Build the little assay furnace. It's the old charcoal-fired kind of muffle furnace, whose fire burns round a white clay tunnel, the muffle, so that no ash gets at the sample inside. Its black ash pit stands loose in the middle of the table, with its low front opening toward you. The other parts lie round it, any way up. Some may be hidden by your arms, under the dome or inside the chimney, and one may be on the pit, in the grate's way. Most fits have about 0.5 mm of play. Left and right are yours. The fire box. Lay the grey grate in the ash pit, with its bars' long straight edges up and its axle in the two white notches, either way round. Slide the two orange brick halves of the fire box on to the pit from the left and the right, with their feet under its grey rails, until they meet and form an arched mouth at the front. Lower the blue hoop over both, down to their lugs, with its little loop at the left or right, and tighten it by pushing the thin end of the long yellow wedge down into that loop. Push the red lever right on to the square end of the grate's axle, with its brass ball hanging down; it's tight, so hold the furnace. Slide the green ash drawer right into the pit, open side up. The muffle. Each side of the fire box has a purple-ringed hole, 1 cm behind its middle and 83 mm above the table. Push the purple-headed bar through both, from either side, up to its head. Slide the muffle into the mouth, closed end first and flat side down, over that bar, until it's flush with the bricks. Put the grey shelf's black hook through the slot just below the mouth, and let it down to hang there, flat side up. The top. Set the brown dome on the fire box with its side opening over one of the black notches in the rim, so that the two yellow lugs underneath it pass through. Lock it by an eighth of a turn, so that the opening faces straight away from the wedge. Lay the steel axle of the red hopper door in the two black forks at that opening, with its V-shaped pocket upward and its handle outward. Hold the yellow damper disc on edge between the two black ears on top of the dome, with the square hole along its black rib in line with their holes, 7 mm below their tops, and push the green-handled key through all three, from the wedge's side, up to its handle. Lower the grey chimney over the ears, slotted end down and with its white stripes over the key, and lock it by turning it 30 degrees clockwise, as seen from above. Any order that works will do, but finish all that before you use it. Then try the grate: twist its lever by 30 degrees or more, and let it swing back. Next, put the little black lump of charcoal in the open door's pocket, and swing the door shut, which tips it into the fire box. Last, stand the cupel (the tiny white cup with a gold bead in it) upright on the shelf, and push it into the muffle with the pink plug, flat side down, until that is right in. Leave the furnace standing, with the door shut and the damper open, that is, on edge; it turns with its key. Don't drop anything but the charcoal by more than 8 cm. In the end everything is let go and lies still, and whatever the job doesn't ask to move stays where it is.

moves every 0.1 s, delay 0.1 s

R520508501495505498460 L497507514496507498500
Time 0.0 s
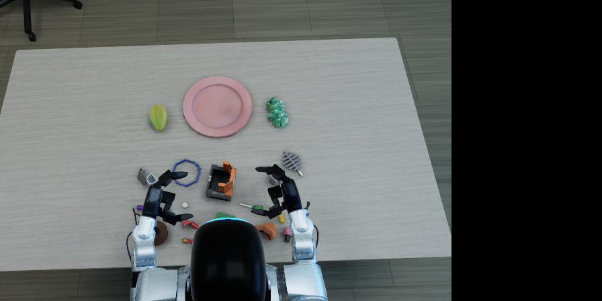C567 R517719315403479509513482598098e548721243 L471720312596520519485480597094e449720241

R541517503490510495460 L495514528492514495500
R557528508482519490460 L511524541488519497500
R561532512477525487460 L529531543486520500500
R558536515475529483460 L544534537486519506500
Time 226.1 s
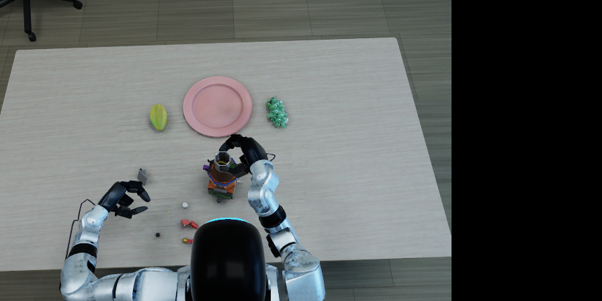C567 R495715335403524497497500600042e534716282 L440733308587547483517503598013e420693254

hold
hold
hold
hold
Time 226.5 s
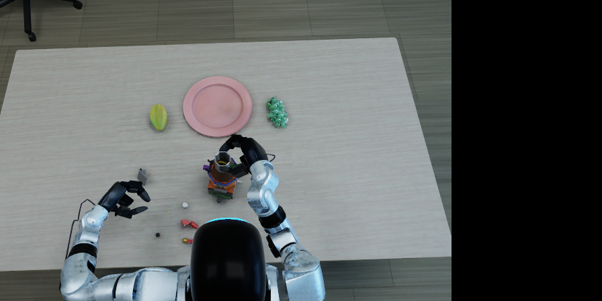C567 R495716335403525497497500600042e534716281 L440733308587547483517503598013e420693254

hold
hold
hold
R500500500500500500514
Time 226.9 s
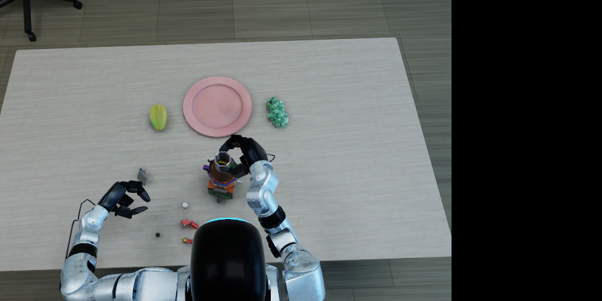C567 R495716335403525497497500600042e534716281 L440734308587547483517503598013e420693254

R500500500500500500514
R500500500500500500513
R500500500500500500508
R500500499500500500507
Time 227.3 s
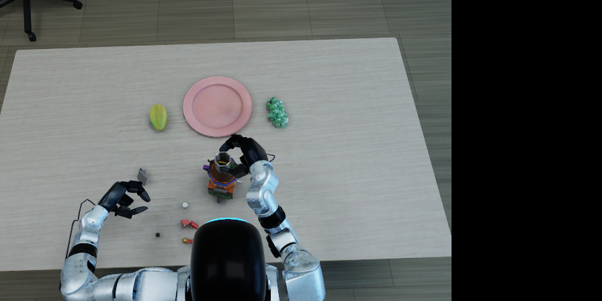C567 R495716335403525497497500600045e534716281 L440733308587547483517503598013e420693254

R500500499500500500506
R499500500500500500505
R510498500499500501505
R521495501499500501505
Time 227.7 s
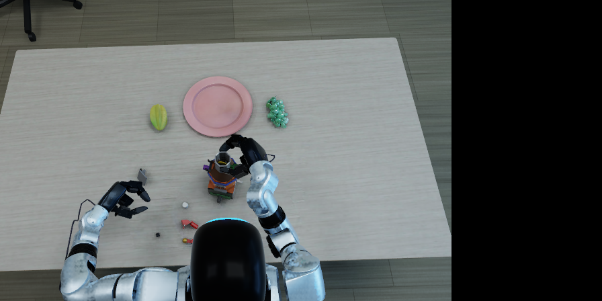C567 R496715335403525497497500600046e535716282 L440734308587547483517503598013e420693254

R525493500499499502505
R521493500499499502505
R511495499500499502505
R505497499500499501505
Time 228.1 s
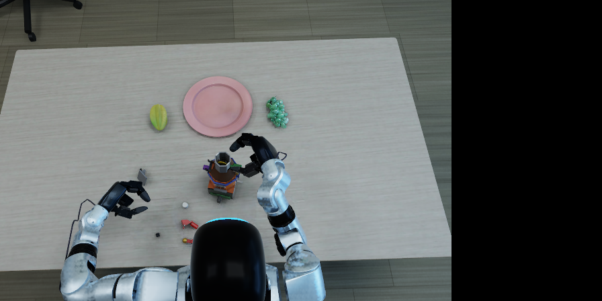C567 R503714335403525497497500600046e539716282 L440733308587547483517503598013e420693254

R501499499500499501505
R500499499500499501505
R500499500500500501505
R500499500500500501505
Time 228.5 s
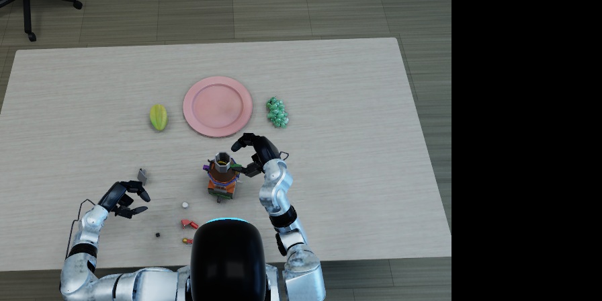C567 R503713335403524497497500600046e540716282 L440733308587547483517503598013e420693254

R500500500500500500505
R500500500500500500505
R506481494505498495486
R511462489510496489486
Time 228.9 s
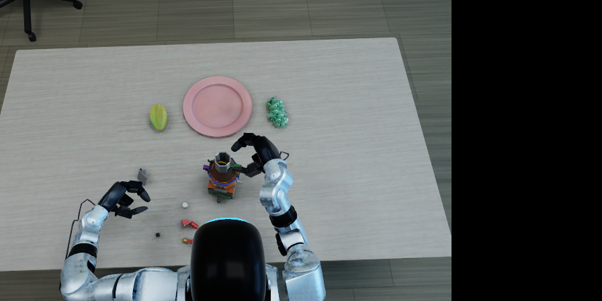C567 R504712334403525496496499600046e542715283 L440734308587547483517503598013e420693254

R506466480520493479490
R496482473525490475495
R487502469528485473500
R485509470530483473500
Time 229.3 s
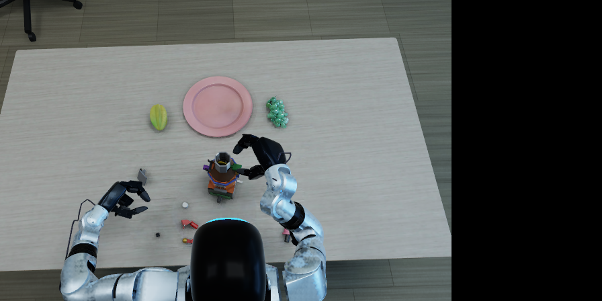C567 R504703326414551495480476595037e549711285 L440733308587547483517503598013e420693254

R482516471531479474500
R480518472532477475500e512511477
R478523472530474476500e514508476
R478524472530472477500
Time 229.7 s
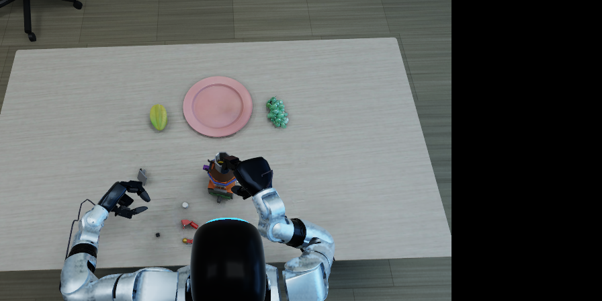C567 R498711315434575496446457573037e555713279 L440734308587547483517503598013e420693254

R478527472528470478500
R476531472525468479500
R475534472521465480500
R476537472519464480500
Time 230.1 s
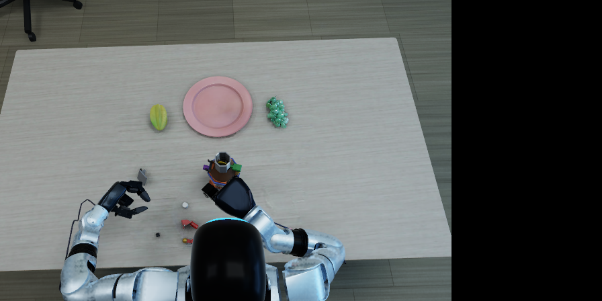C567 R490721305456590501415458532037e559712277 L440734308587547483517503598013e420693254

R477540472516462481500
R477543472514462481500
R477546473511461480500
R476549472508460480500
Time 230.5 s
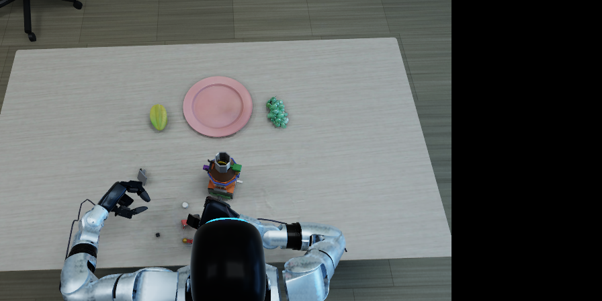C567 R481734295476597502404477482037e555710283 L440734308587547483517503598013e420693254

R479553474505463481500
R482556477502466481500
R490546486500478486500
R496535494500488491500
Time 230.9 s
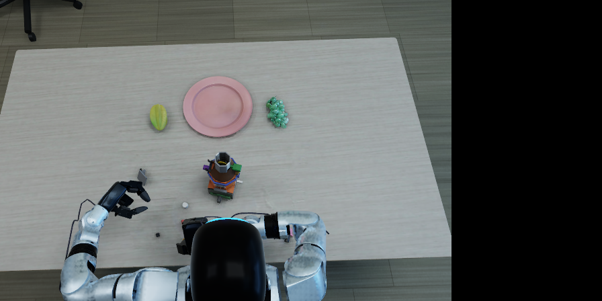C567 R473751286496600501418497442037e545709289 L440734308587547483517503598013e420693254

R501519500500496496500
R499507502
R499501503
R497498503
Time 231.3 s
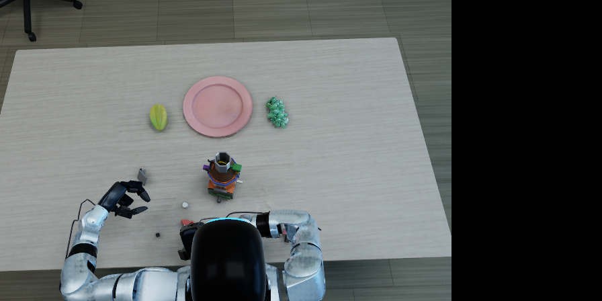C567 R475756285500600501421501439037e542710289 L440734308587547483517503598013e420693254

R497498503
R498498503
R498498503
R499498503
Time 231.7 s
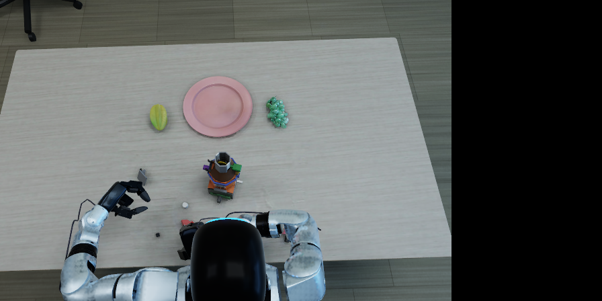C567 R474756286500600501421500439037e541710289 L440734308587547483517503598013e420693254

R499499502
hold
hold
hold
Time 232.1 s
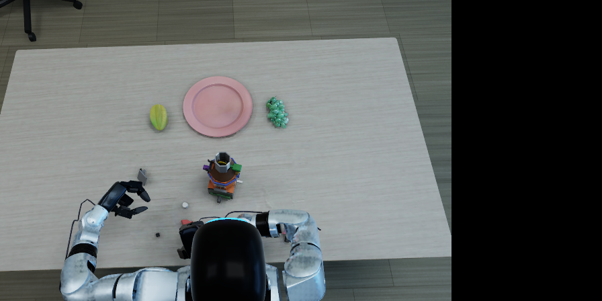C567 R474756286499600501420500439037e541710289 L440734308587547483517503598013e420693254

hold
R500509499499501500500
R499517499
R500521498
R502521498
R502514498500500499464
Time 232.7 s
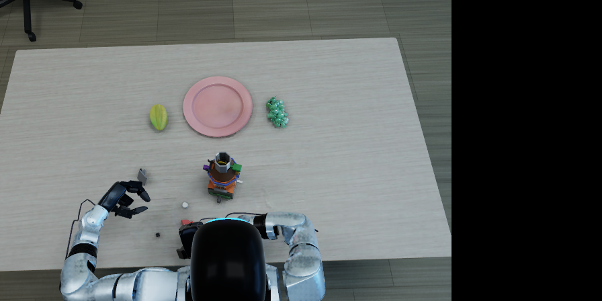C567 R473761286499600500420499441037e539711288 L440734308587547483517503598013e420693254

R502508498500500499464
R502503497500500500475
R502503497500500499485
R502503497500500499485
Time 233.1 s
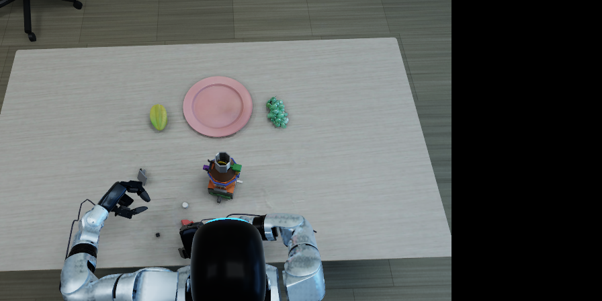C567 R473762287498600501419499441018e539712287 L440734308587547483517503598013e420693254

R502503496499499499485
R502503497
R502503497
R502502497
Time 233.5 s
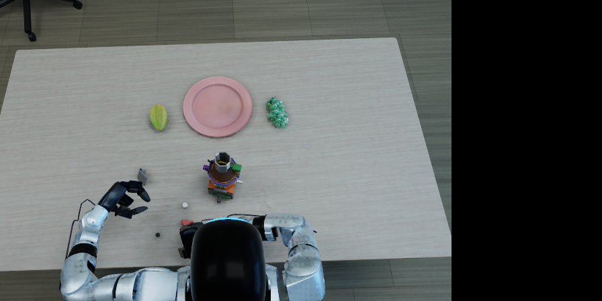C567 R473762287498600501419499441018e539712287 L440734308587547483517503598013e420693254

R502502498
R502502498
R502502498
R502502498
R501502499
R501501499
R501501499
R501501499
R502502499
R501501499
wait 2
R501493499
R501485499
R500471499
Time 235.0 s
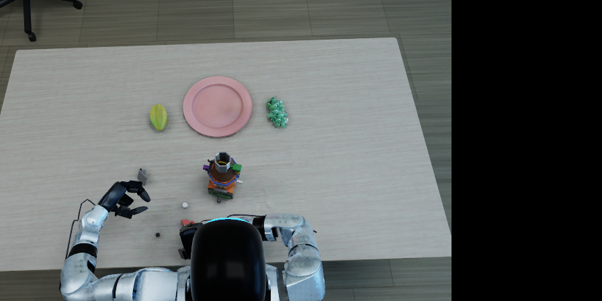C567 R475762285502600500421501439018e540711288 L440734308587547483517503598013e420693254

R496457504501502503490
R492458505501502505490
R492467504501501505490
R492480505500501504490
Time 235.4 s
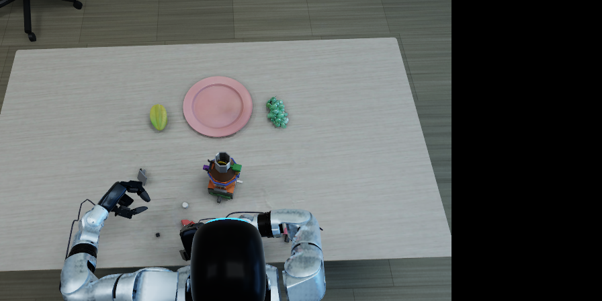C567 R475752284503600501421503439018e543709290 L440734308587547483517503598013e420693254

R493486506501502504490
R493489507501502504490
R493490506501502505490
R493490507501502504490
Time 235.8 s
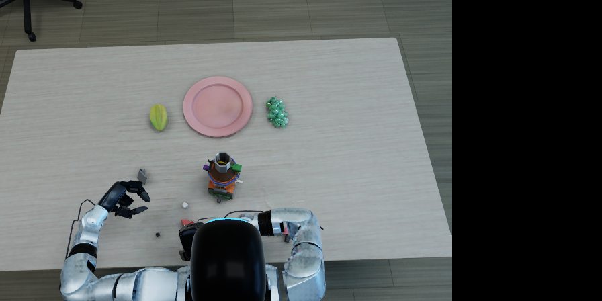C567 R475751284503600500421503439018e543708291 L440734308587547483517503598013e420693254

R493490507501502504490
R495492505501502504490
R496495503500501503490
R498497502
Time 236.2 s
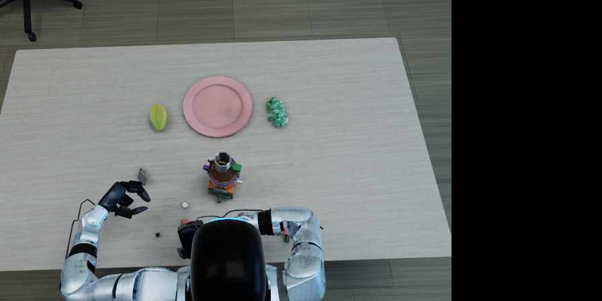C567 R474749286499600501420500440018e543708291 L440734308587547483517503598013e420693254

hold
hold
hold
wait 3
R505486504495511503490 L499504516499497502486
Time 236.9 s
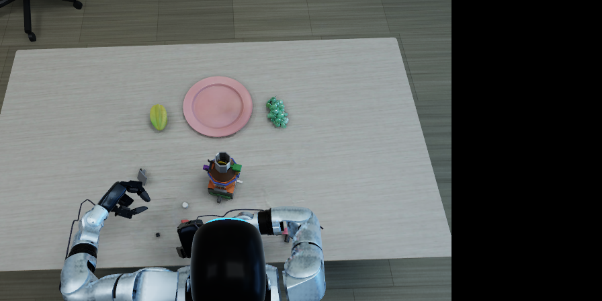C567 R473749286499600501420500440018e544708290 L440734308587547483517503598013e420694255

R511472508490521506490 L499508532498493505486
R514467510484531511490 L514522542496489507492
R514469511481534513490 L528534541494488508500
R515475513480536513490 L542541538494489508500
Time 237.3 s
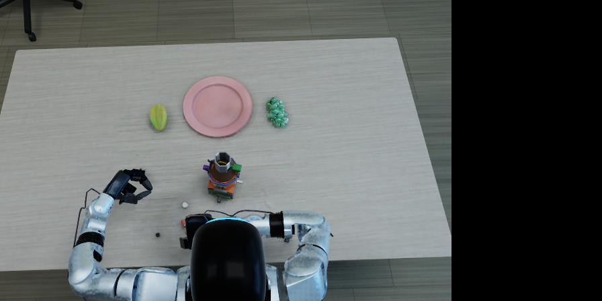C567 R478741289488598486406485469018e551709286 L445738322586551492507504600000e424699262

R516478516480537512490 L546541535494489509500
R517481516479537511490 L549541531494490510500
R518483516478537511490 L551540529495490510500
R520486516477537510490 L552534523496492509500
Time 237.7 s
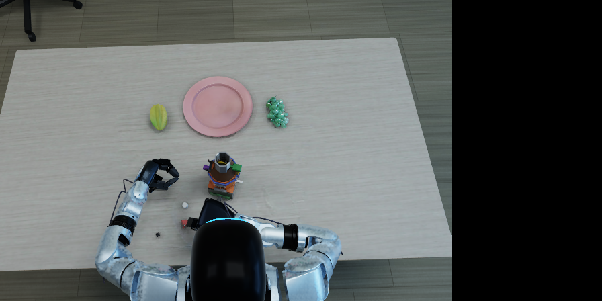C567 R484735295467590471406471518018e557713277 L463751335583556500493510599000e434707272

R520488516476536510490 L550529517497494508500
R521489516476535509490 L538518508498497506500
R520490516475534510490 L529510502500499504500
R521493515474534510490 L515503500501501503500
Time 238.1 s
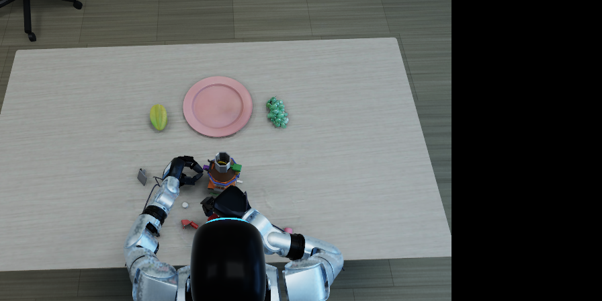C567 R492731302441573466431475568018e556717270 L476759338579561504484514598000e445712278

R522495515473534510490e486512485 L512499501502503502500
R523497515472533511490e484510489 L508497502502503502500
R524498516472532511490 L508497502502503501500
R525501516471531512490 L508497502501503501500
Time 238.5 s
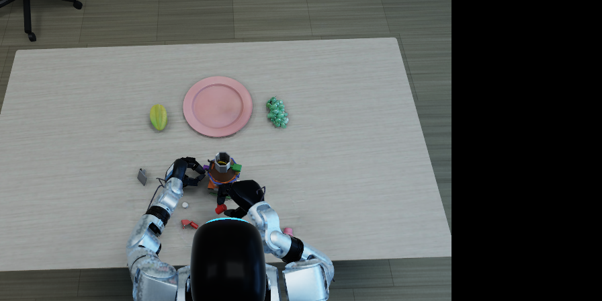C567 R499729307422556472461492592018e552720267 L477760338578562504484513598000e446712278

R524504513469530513490 L509496502502503500500
R525507515469529514490 L506497501
R525510515469528515490 L504499500
R526514515469528517490 L503499500
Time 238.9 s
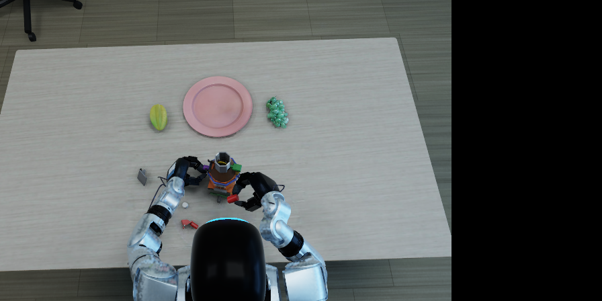C567 R507731313407533486494524597018e549721269 L479759338578562503486512598000e447712279

R527517516469527518490
R530527517470526520490
R532536518470525521490
R529547515477518518490
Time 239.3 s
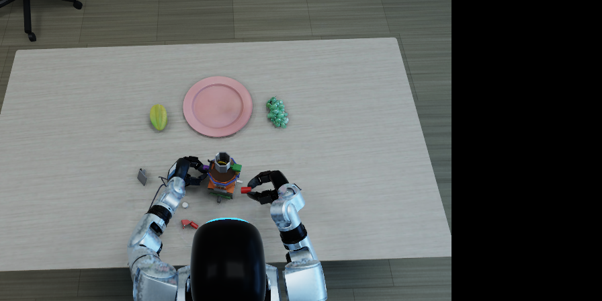C567 R517738320401510512515557581018e545721270 L479759338578562503487512598000e447712279

R526554511483513514490e489501504
R515544506492506508490e492500503
R509531502496502503490
R503515500
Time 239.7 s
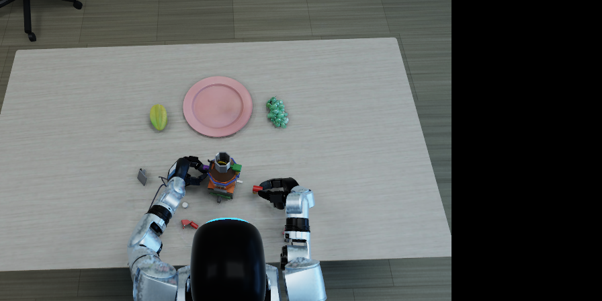C567 R525754323403500525518571568018e542721271 L479759339578562503487512598000e447712279

R498506499
R497501499500497499490
R497500499500497499490
R497500499500497499490
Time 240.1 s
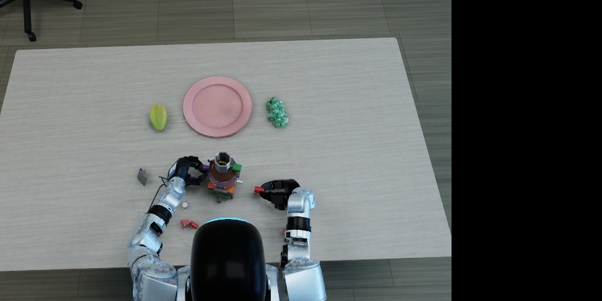C567 R525755324403500525517571568018e542721271 L479759339578562503487512598000e447712279

R497500498500497499490
R497500498
R498500499
hold
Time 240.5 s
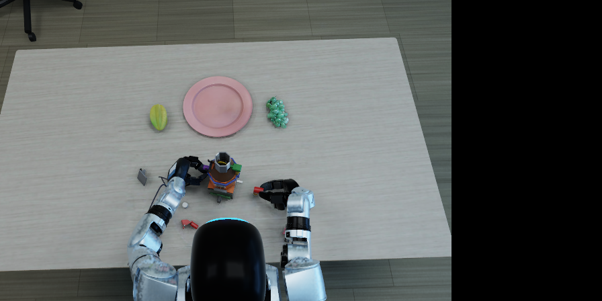C567 R524755323403500523516571568018e542721271 L479759339578562503487512598000e447712279

hold
hold
R495501506501502500490 L502500500
R489502512502504501490 L504499499
R485503515502506501490 L505500499
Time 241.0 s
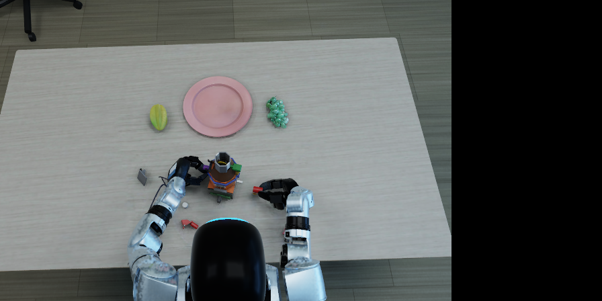C567 R523755325403500524517570569018e541721272 L480759339578562503487511598000e447712279

R485504513501506501490 L505500498
R485503509501504501490 L504502498
R485501506 L504501498
R490501503 L502502498
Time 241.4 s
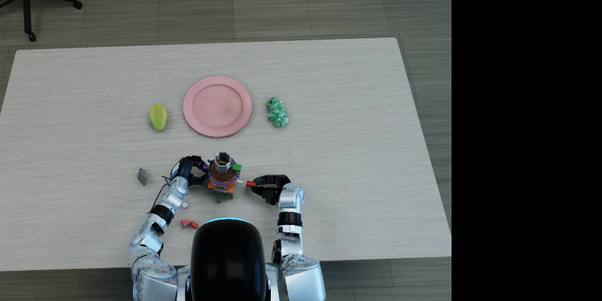C567 R518756328404499529520569569018e537720274 L482758338578562503487511598000e447712279

R495500502 L501502499
R498500501 L501502498
R498500501 L500502498
R498500501 L500502498
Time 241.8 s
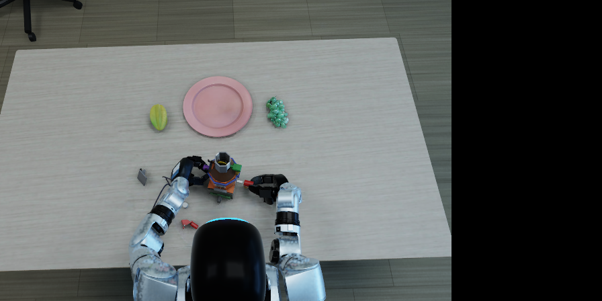C567 R517756329404499529520569569018e536720274 L482758339578562504486511598000e448712279

R498500501 L500502498
R498499500 L500501498
L500501498
L500501498
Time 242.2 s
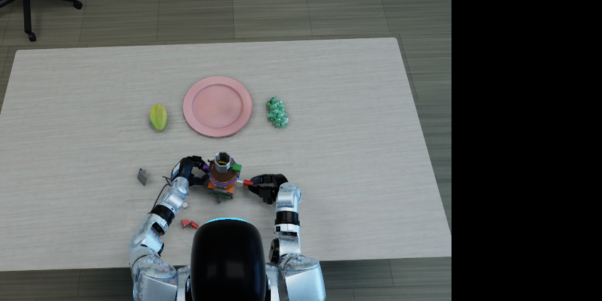C567 R517756329404499529520569569018e536720274 L482758339578562504486511598000e448712279

L500502499
hold
hold
hold
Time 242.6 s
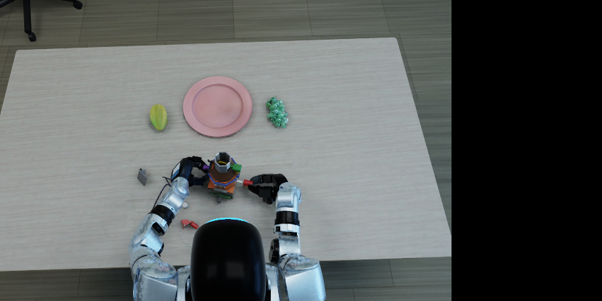C567 R516756329404499529520569569018e536720274 L482759338578562503487512598000e448712279

hold
R499501500
R498501500
R497501500
R497501501
R497500501
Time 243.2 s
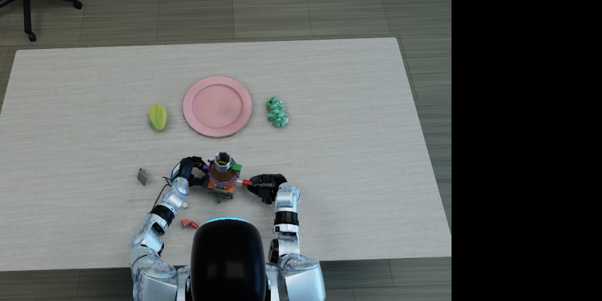C567 R516756329404498529520569569018e536720274 L482759338578562503487512598000e448712279

R497500501
R496499503
R494499503
R495499502
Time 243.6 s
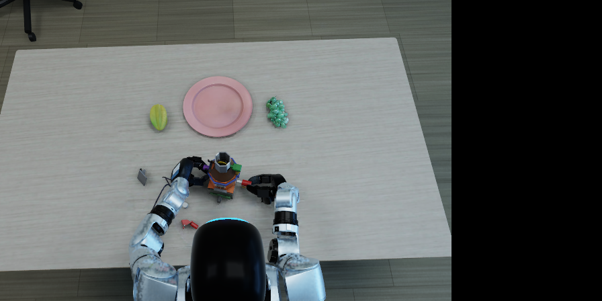C567 R514756329404498529520569569018e535720274 L482759338578562503486512598000e448712279

R497500501
hold
hold
R498500502
R496500502
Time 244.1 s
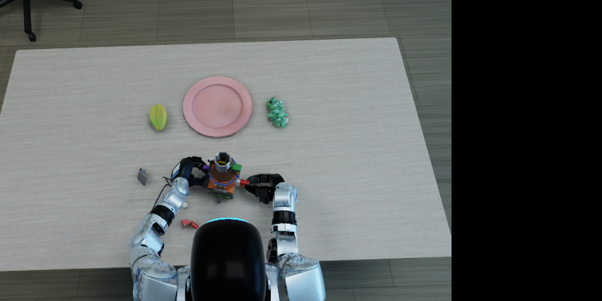C567 R514756329404498529520569569018e534720275 L482759338578562503486512598000e448712279

R495500502
R495500502
R494500502
R494500502
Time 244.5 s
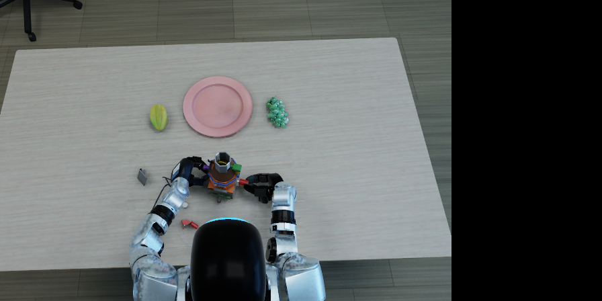C567 R513756330404498529520570569018e534720275 L482759338578562503486512598000e448712279

R495500502
R493500502500499500490
R493499502
R492498502501498501490
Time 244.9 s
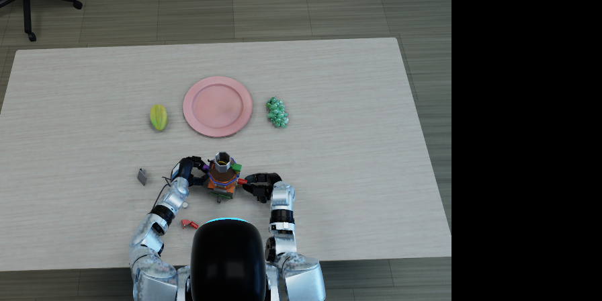C567 R512756330404498529520570569018e533720275 L481759338578563504486511598000e448712279

R491498501501498502490
R490497501501498503490
R489496501501498503490
R488496500501497504490
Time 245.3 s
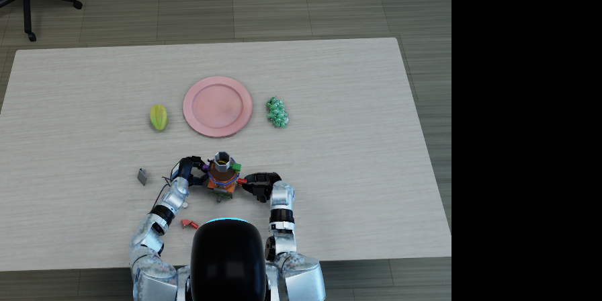C567 R512756330404498529520570569018e533720276 L481759339578563504486511598000e448712279

R489496500501497503490
R489496500501497503490 L502499499
R489496500501498503490 L502499499
R489496500501498503490 L502499499
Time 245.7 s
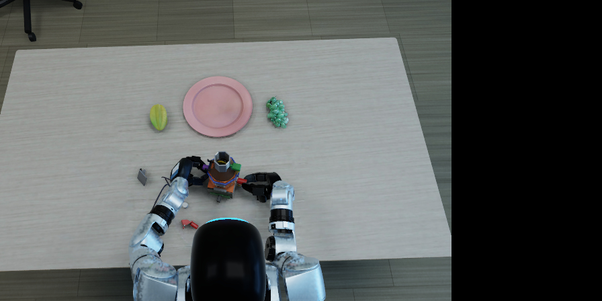C567 R512756330404498529519570569018e533720276 L481759339577563504485511598000e447712279

R489496500501498503490
R489496500501498503490
R490496500501498503490
R490496500501498503490
R490496500501498503490
R490496500501498503490
R490496500501498503490
R490496500501498503490
R490496500501498503490
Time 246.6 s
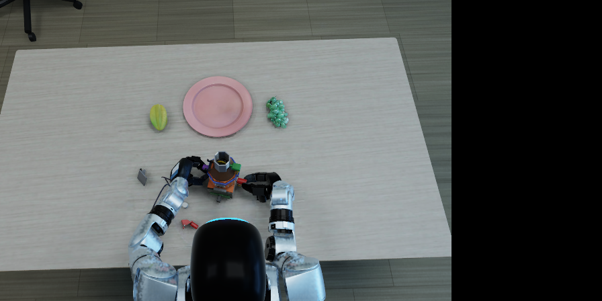C567 R512756330404498529520570569018e533720276 L481759338577563504485511598000e447712279

R488496500501498503490
R487496501501498503490
R485495501501497503490
R484495501501497504490
R484494500501497504490
R484494500501497505490
R484494500501497505490
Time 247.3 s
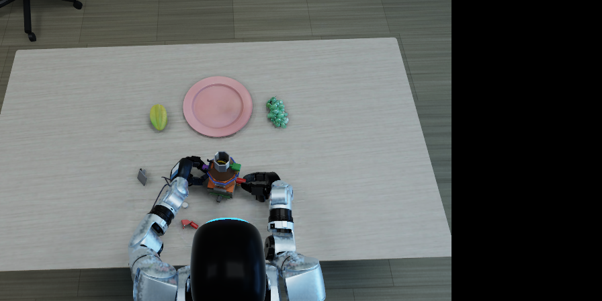C567 R511756331404498529520570569018e533719276 L481758338577563504485511598000e447712279

R485494500501497505490
R485494500501497505490
R485494500501496504490
R486494500501496504490
R486494499501496504490
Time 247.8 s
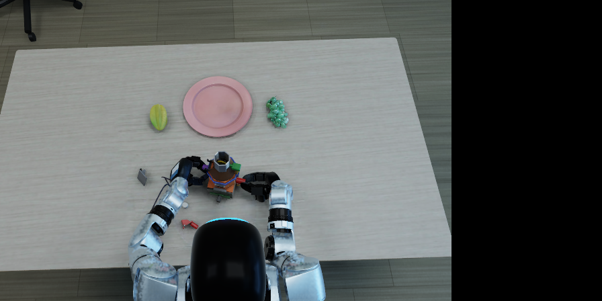C567 R511756331404498530520570569018e533719276 L481758339577563504485511598000e447712279

R486494499502497504490
R486494500502497504490
R486494500502497504490
R486494499501496504490
